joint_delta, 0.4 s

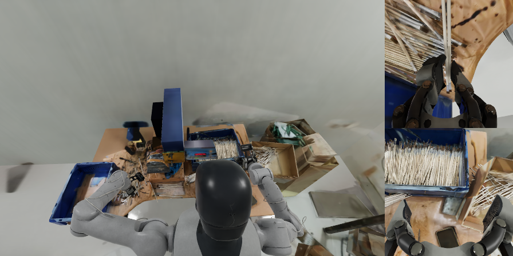R joints -68 -49 84 -135 -57 24 79, 465 -255 276, 83 9 -54, 13 -99 3, 121. L joints 129 17 -98 -93 16 -30 -40, 318 511 51, 2 0 -100, -71 -70 -1, 6. Camera -84 75 1235, 64 0 -77, -2 -100 -2

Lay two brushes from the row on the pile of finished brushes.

L578532454598345550472497
